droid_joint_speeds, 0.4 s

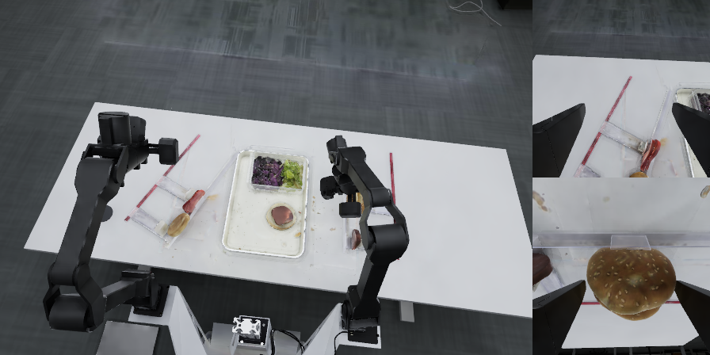R joints 10 112 80 -61 24 -77, 353 -296 75, 2 -41 -91, 100 -2 3, 85. L joints 0 70 73 -45 0 0, 349 294 298, 74 1 -67, 2 -100 1, 86. Camera -91 -36 999, 46 3 -89, 9 -100 2

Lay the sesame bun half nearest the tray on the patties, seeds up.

[0.00, -0.01, 0.02, -0.03, 0.00, 0.00, 0.12, 0.00, 0.00, 0.00, 0.00, 0.00, 0.00, 0.00]
